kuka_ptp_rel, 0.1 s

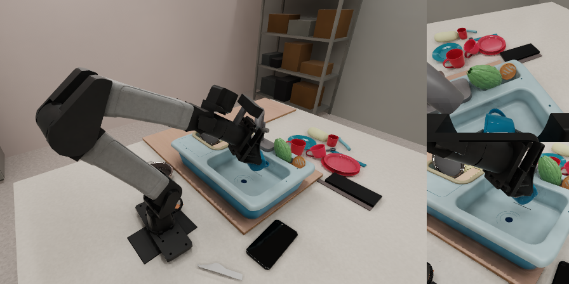R joints 6 56 29 -6 24 15, 295 -27 119, 80 -32 -50, -37 -93 0, 39. Camera -133 -405 508, 51 69 -51, 80 -59 0

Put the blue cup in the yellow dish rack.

PTP_REL {A1 3.40, A2 0.86, A3 2.52, A4 -5.76, A5 4.78, A6 4.11}
GRIP(26.1)
